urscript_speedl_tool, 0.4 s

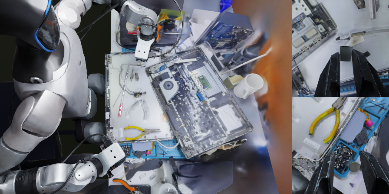R -81 645 24, 54 74 39, 56 2 -83, 30. L -7 679 398, -9 95 -31, -97 -2 22, 12. Camera 712, 0 95 32, 100 0 0

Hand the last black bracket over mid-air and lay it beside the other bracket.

speedl(in_tool([0.001, -0.001, 0.000, 0.01, -0.01, -0.01]), a=5) # right
rq_move(164) # right
speedl(in_tool([-0.006, 0.000, 0.017, -0.01, 0.00, 0.00]), a=5) # left
rq_move(178) # left
